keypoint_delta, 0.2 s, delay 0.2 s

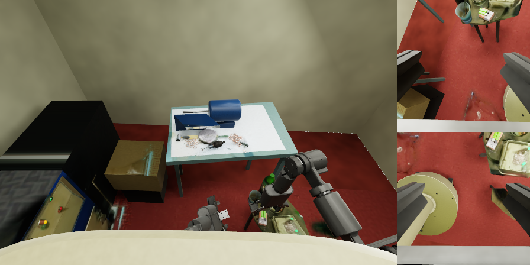R 271 810 315, 0 100 0, 99 0 15, 78. L 87 816 308, 35 83 44, 31 34 -88, 78. Base. Camera 894, -1 72 70, 100 1 0

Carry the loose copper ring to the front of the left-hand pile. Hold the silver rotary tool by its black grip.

R500500500500500500500500500 L500500500 B519500500
